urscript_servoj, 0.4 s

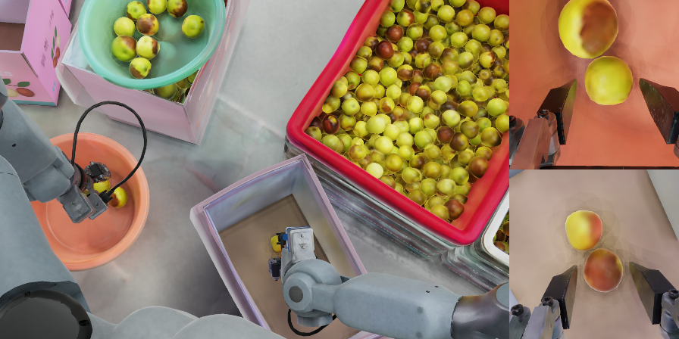R joints -11 71 -92 91 107 -7 48, 262 22 38, 19 17 -97, 50 -86 -6, 48. L joints 166 36 -42 -86 -6 9 -9, 239 454 35, 17 -2 -98, -85 50 -16, 53. Camera 105 27 1444, 21 10 -97, 42 -91 0
servoj([-0.1968, 1.2400, -1.6014, 1.5941, 1.8755, -0.1286, 0.8391]) # right
rq_move(135) # right
servoj([2.9019, 0.6293, -0.7370, -1.5083, -0.1051, 0.1548, -0.1501]) # left
rq_move(121) # left

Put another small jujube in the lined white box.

servoj([-0.2000, 1.2372, -1.6035, 1.5964, 1.8704, -0.1247, 0.8344]) # right
rq_move(132) # right
servoj([2.9016, 0.6289, -0.7345, -1.5058, -0.1048, 0.1528, -0.1498]) # left
rq_move(120) # left
